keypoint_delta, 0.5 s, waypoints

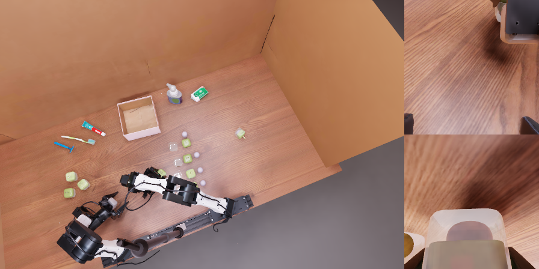R -212 1390 219, 35 85 40, -78 2 63, 46. L -400 1378 97, 60 41 69, 76 -1 -65, 70. Camera 1429, 0 95 30, 100 0 0

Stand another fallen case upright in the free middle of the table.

R500500500521499483479500517 L500500500503500497497500503
